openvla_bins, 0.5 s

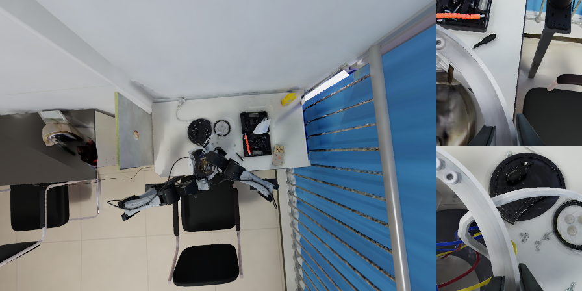R -42 34 901, -43 -34 84, 67 -75 3, 9. L -63 197 893, 69 -13 71, 23 97 -5, 13. Camera 1207, -1 -5 -100

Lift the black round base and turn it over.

128 128 127 130 126 128 84 128 128 127 128 127 128 84
